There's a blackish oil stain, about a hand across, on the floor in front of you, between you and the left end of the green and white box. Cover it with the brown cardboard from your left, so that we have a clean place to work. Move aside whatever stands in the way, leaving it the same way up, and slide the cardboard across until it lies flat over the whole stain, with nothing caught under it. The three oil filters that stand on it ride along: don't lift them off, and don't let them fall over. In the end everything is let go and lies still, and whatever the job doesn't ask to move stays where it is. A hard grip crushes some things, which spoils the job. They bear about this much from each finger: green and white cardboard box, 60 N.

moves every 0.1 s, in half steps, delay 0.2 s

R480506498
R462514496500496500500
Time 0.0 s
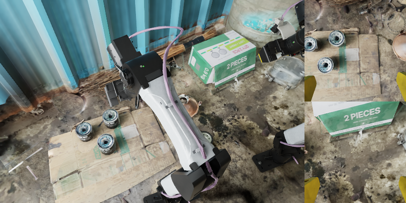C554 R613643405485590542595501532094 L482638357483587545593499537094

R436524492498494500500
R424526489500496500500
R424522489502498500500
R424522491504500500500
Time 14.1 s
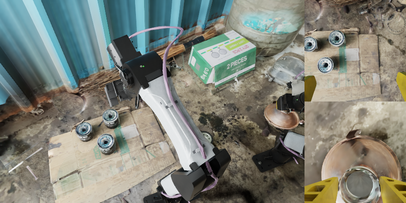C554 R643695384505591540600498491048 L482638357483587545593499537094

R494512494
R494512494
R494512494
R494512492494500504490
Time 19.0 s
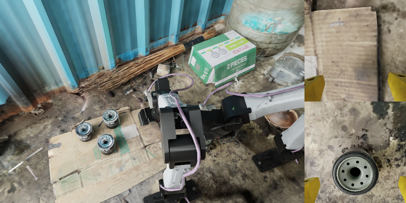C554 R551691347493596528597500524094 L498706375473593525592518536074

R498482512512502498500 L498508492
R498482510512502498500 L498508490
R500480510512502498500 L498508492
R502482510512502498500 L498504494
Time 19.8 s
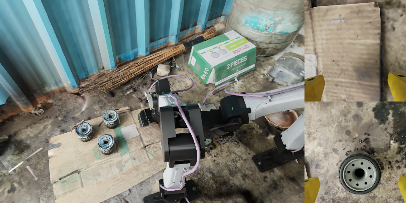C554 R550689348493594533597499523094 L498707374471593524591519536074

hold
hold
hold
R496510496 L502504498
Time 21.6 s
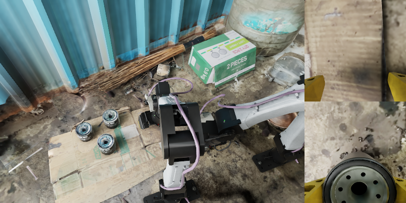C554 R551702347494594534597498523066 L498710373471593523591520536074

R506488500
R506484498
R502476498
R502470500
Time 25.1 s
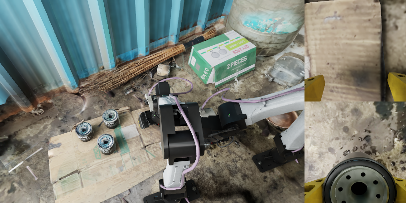C554 R551695347493594533597499523066 L498710374471593524591519536074

R530502528 L490500496
R550500548 L488500494
R560492560 L488500494
R558486560 L486500494
R556488558500494504490 L484500492
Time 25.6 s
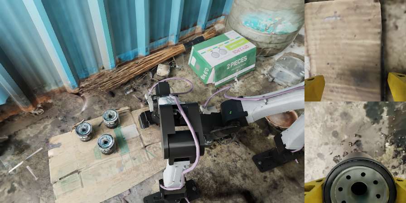C554 R557696353496594533598497521066 L498710374471593524591519537074

R556492558500492502490 L484500492
R558494560500492502490 L484500490
R540494544500492502490 L484500490
R538496542500490502490 L484500488
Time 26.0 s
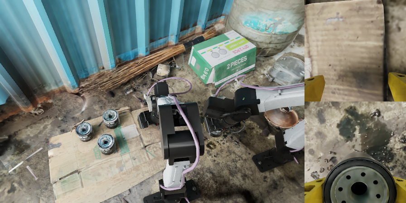C554 R568695364497594533598497519066 L497710374472593525591518537074

R540496546500490502490 L482500486
R550498556500490504490 L482500486
R540496546502492504490 L482500484
R536494544502490504490 L482498484
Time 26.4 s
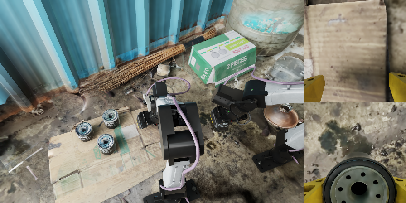C554 R576695372497595532598496519066 L496710374472593525591517537074

R536496546500488504490 L482498482
R546496558500490506490 L480498482
R536496546502490504490 L480496482
R530496544502488506490 L478494482
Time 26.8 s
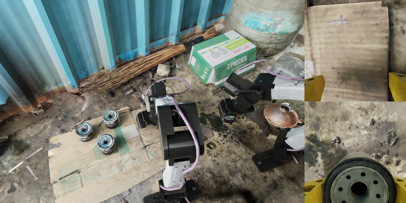C554 R585695381498595532598496518066 L496711374473593526592516536074

R530496548502486506490 L476492482496500504500
R542496562502490508490 L476490482496500506500
R532496550504490506490 L476490482496498506500
R528496550504486506490 L476486482494498508500
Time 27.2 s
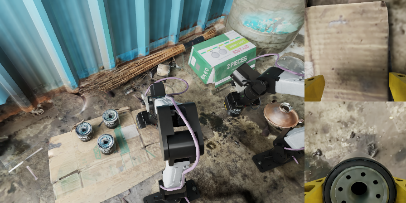C554 R592695387498595531598496519066 L495711374475593527592515536074

R528496556504486506490 L474482480494498508500
R538496568504488506490 L474480480494498508500
R526492560506490506490 L474478480494498508500
R520488566508488508490 L472472480496498508500
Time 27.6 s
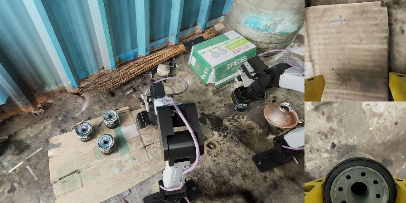C554 R602696395498596528598496518066 L495711374475593527592515535074

R521488574510488510490 L472466482496498508500
R516488566510490510490 L474466484496498508500
R512500558512492508490 L474458488498498508500
R500510546512490508490 L472452492500498508500
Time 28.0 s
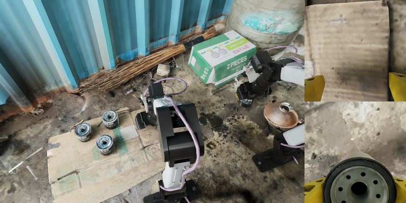C554 R610698403498596527598497519066 L495710373475594525592515535074

R492518538510490508490 L470444492500498508500
R492524530508494508490 L468440496502498508500
R490524520508496508490 L474442500500498516500
R490520514506496508490 L482446504498498524500
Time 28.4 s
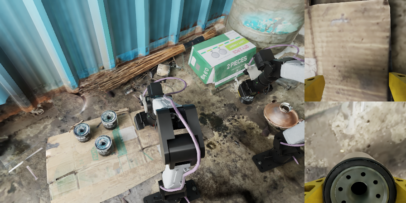C554 R611700406497596529598496522066 L494709371475594523592516535074

R490512514506498508529 L492450508494500538500
R490508510504498506529 L500452512490498550500
R492508506502498506526 L510464516488496554506
R492510502 L512478516488494554506
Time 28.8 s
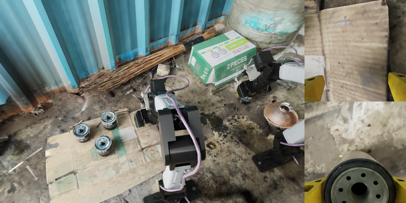C554 R610701408496595532597497522093 L495704371465592519591528532074

R492494500 L498488508490492546500
R492476498 L484492504496490538500
R494446498 L470482502502490526500
R494416500 L466476502506492518500
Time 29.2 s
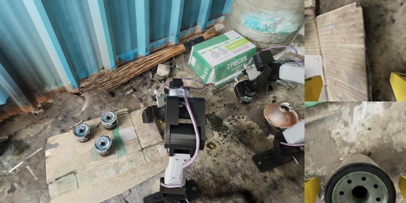C554 R610701409495595532597497523094 L499706373449585513584547527079

R494412502 L468476502506494512500
R510412492 L466478498504496508493
R528420480 L462478494504498506493
R534428476494498502500 L462478494504500506495
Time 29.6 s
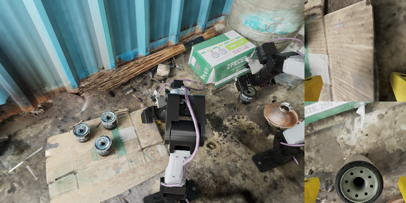C554 R610691410495594534597497523094 L497707373443581511580552529078

R544430474 L472468500506500504491
R550436468496494504500 L478464502506502502491
R554442468496494504500 L484460504506502502495
R554440468498494504500 L482452502508500500485
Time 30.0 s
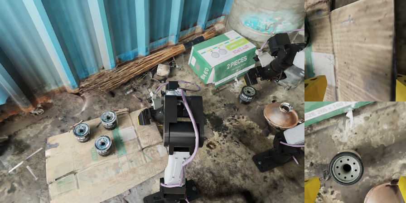C554 R618680408496594532598497521094 L493707371442581510580553529065

R544442472500490504500 L482448502508500498486
R538448474500490504500 L482448500506498496492
R526456476500490504500 L484452500506500496500
R518462480500490506500 L484456500506500496481
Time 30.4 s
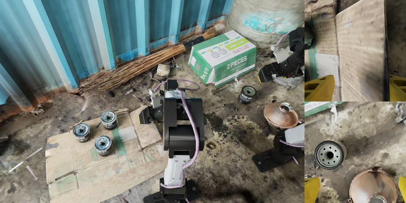C554 R629673406496595532598497519094 L492704371443582512580551530051

R512466482500492506500 L484458502506500496481
R510468486502492506500 L484460502506500496490
R506472490502494504500 L486462502506502496500
R504476492502494504500 L486462504508502496500
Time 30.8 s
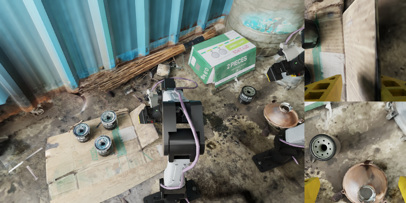C554 R633669404496595531598498521094 L491702370445583512581550531033

R500478494502494506500 L488462506508502496500
R498482496502496506500 L490470510508502498480
R494486498502496506500 L490476514506502498480
R490488498502496506500 L490478512506500500476
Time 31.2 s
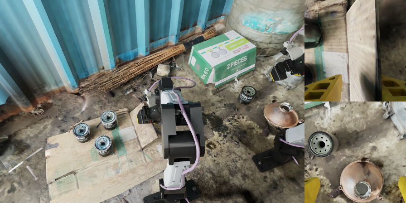C554 R636667402495595531598498522094 L490701370447584512582548531024

R490488500502498506500 L488480512508500500487
R492488500502498506500 L492482514508500498495
R492488502504498504500 L502488514510498492500
R494490502 L502488514510498492500
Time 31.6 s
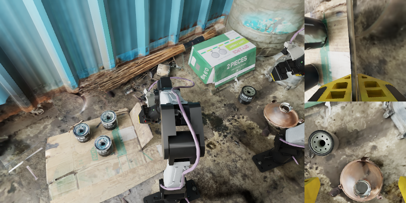C554 R636667402495595530597498523094 L488700369444582511581551529003

R496496500 L502488514510498494500
R496496500 L502488514510498494498
R498496500 L502488514510498494498
L502488514510498494498
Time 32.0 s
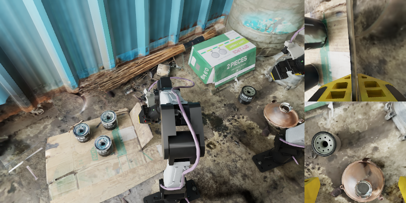C554 R635666402493595531597500523094 L488700369444582511581551529003

L502490514510498496498
L504490512508498496498
L504490512508500498498
L504492512508500498498
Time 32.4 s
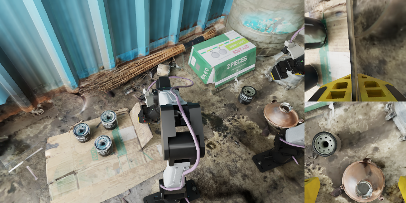C554 R635666402493595531597500524094 L487700369446583511582549530003

L502492510506500500498
L502492510506498500498
L500492510506498502498
L498492508506498502498
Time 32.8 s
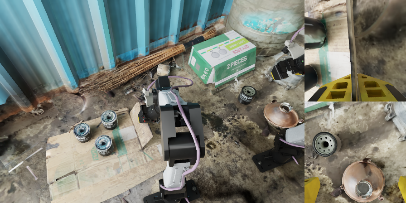C554 R635665402493595532597500524094 L488700369447584511583548530003

L498492508506498502498
L498494508506498502498
L498494508506498504498
L498494508
L498494508
L498494508
L498494506
L498496506
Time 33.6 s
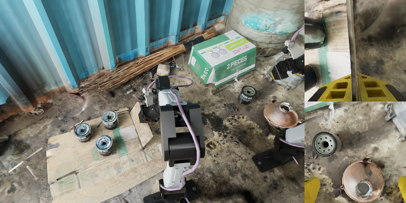C554 R635665402493595532597500524094 L488700370448585512583547531003

L496496506
L496498504
L496498502
L496498502
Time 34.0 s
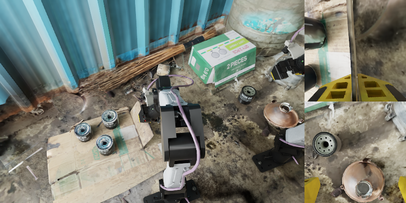C554 R635665402493595532597500524094 L488699370448584513583546532003

hold
hold
hold
L498500498
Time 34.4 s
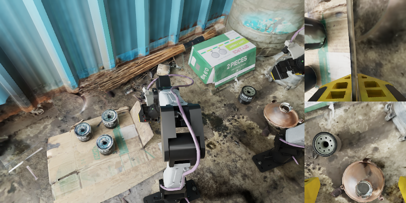C554 R635665402493595532597500524094 L488699371447584514582546533003

L498500496
L498500496
L498502494
L506498496496504500498
L516494498496504500498
L534492502496508500498
L548492506496508500498
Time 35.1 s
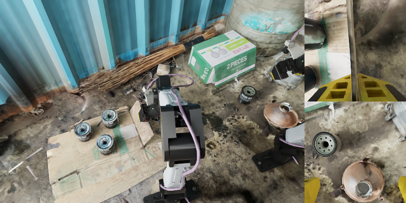C554 R635665402493595532597500524094 L489699371447584515582546533003

L564490510496510502498
L574490515496510502498
L550496506494506502498
L550502502490506504498
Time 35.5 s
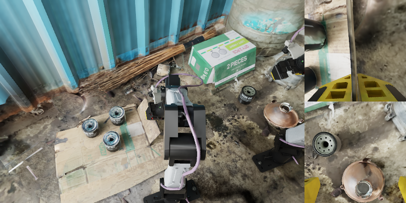C554 R635665402493595532597499524094 L497698374449584519584545529003

L554508496488506504498
L562510496486508506498
L574510499486510504498
L572508499488508504498
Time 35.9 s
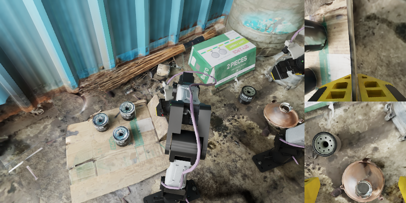C554 R635665402493595532597499524094 L510697377451584524587544524003

L568506496488508506498
L570506492488508508498
L570508488488508508498
L566508486488508510498
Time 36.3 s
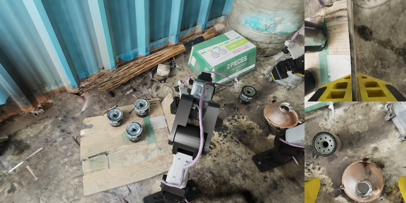C554 R635665402493595532597499524094 L525696380454584528589543517003

L564508482486508510498
L564508482486508512498
L562510480484508512498
L562512476484510514498
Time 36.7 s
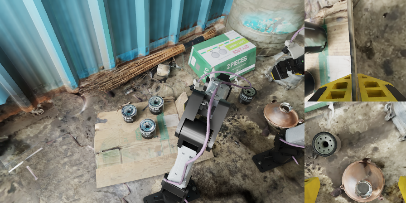C554 R635665402493595532597499524094 L540696382457584533590541512003

L560512472484510516498
L556512470484510516498
L556514468484510516498
L556514466484510518498
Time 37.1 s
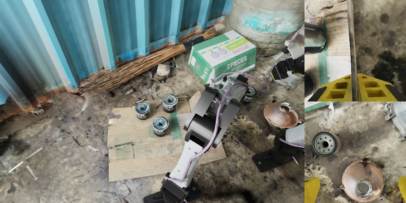C554 R635665402493595532597499524094 L555696382460584536591540507003

L548514466484508518498
L542516464484508520498
L528516464482508520498
L518516466484506522498
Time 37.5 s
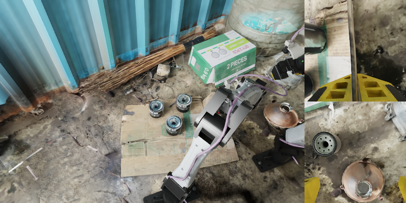C554 R635665402493595532597499524094 L567696380463584539592539502003

L502514470484504522498
L494516470484504522498
L490516472484502522498
L488516472484502522498
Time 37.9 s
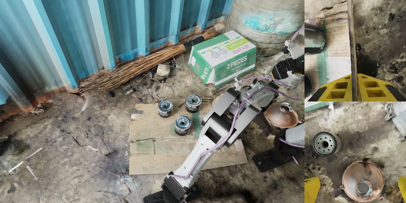C554 R635665402493595532597499524094 L577696379465584541592539499003

L488516472484504522498
L486516472484504522498
L484516474484504522498
L486518474484504522498
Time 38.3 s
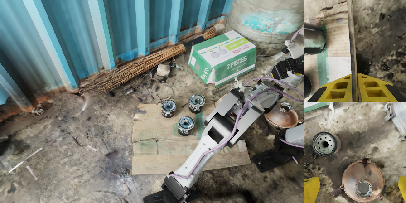C554 R635665402493595532597499524094 L579697378465584541592539498003

L484520474484504522498
L478518476484502522498
L474518476484502522498
L470516478484502522498
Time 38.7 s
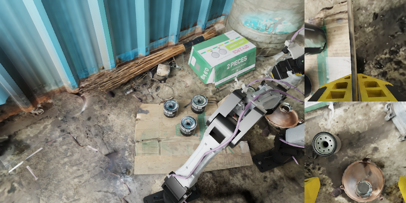C554 R635665402493595532597499524094 L582697377466584541592539497003

L468516478484502522498
L468516478484502522498
L468516478484502522498
L468516478484502522498
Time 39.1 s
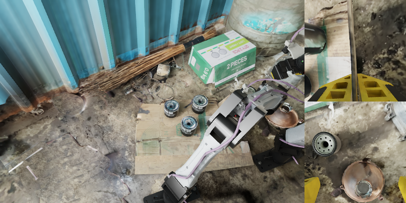C554 R635665402493595532597499524094 L582697377466584541592539497003

L466512476484502522498
L466506476484504520498
L466502474484504518498
L466502476484502518498
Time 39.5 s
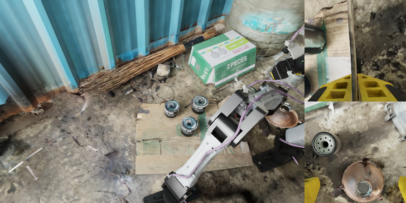C554 R635665402493595532597499524094 L583699378464584541592540498003

L466502476486502518498
L468502478486502516498
L472502480488500514498
L476502484490500510498
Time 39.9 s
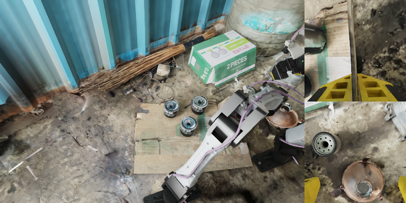C554 R635665402493595532597499524094 L582699377463584540591542496003

L480502486492498508498
L486504492494498506498
L492504494
L496504498
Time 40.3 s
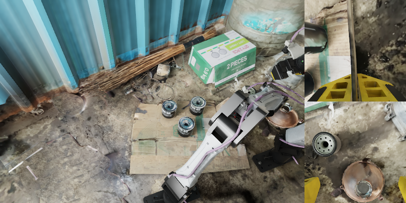C554 R635665402493595532597499524094 L580698375459583537588547493003

L498504500
L500504502
L500504502
L500504502
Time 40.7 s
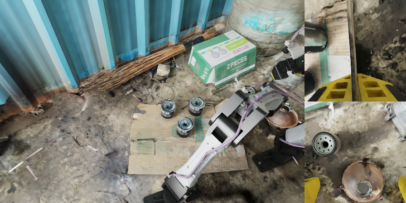C554 R635665402493595532597499524094 L579698374458583536588548493003

hold
hold
hold
hold
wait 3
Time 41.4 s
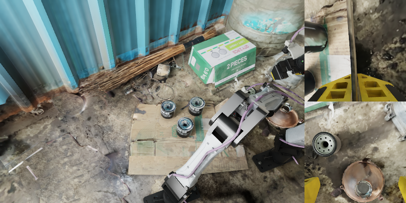C554 R635665402493595532597499524094 L579699374458583536588548493003

hold
hold
hold
L508492496500502486518
L514484492498502474518
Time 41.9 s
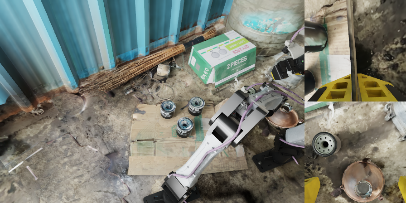C554 R635665402493595532597499524094 L579699374458583536588548494003

L530480492500502458533
L560468500506502440520
L592464511512502428530
L608470517515502424520
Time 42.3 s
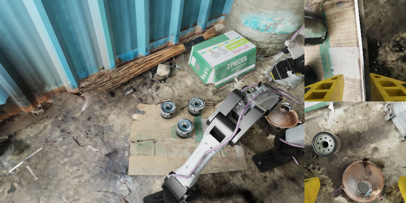C554 R635665402493595532597499524094 L575700371460587528589544491033

L614482517515502424529
L616486517513502422518
L612488519514500434518
L610488523518500446509
